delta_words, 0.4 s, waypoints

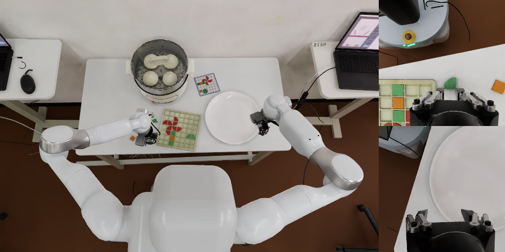R 355 1266 392, 0 100 0, -33 0 94, 70. L -201 1376 350, 0 100 -1, -98 0 18, 24. Camera 1396, 1 95 30, 100 -1 0

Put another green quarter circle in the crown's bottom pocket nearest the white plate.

R right 0 tipaway 0 L right 148 up 22 away 4 ccw 2 close 4
